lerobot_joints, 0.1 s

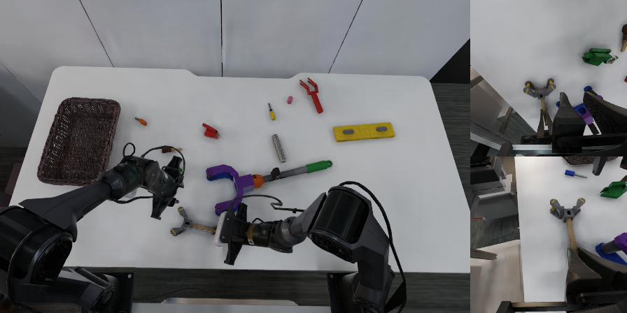R joints 59 119 -30 -14 -40 -3, 152 40 21, 18 70 -69, 97 -25 0, 10. L joints -26 94 -43 -13 34 -88, 245 154 92, 8 -19 -98, 95 -29 14, 36. Camera -9 15 903, 41 -3 -91, -1 -100 3
{"right_j1.pos": 59.0, "right_j2.pos": 119.4, "right_j3.pos": -30.1, "right_j4.pos": -14.0, "right_j5.pos": -40.5, "right_j6.pos": -3.2, "right_grip.pos": 10, "left_j1.pos": -26.4, "left_j2.pos": 93.5, "left_j3.pos": -43.0, "left_j4.pos": -12.7, "left_j5.pos": 33.6, "left_j6.pos": -88.3, "left_grip.pos": 36}

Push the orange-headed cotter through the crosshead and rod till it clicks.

{"right_j1.pos": 59.0, "right_j2.pos": 119.4, "right_j3.pos": -30.1, "right_j4.pos": -14.0, "right_j5.pos": -40.5, "right_j6.pos": -3.2, "right_grip.pos": 0, "left_j1.pos": -23.7, "left_j2.pos": 97.5, "left_j3.pos": -49.9, "left_j4.pos": -4.9, "left_j5.pos": 36.6, "left_j6.pos": -89.6, "left_grip.pos": 35}
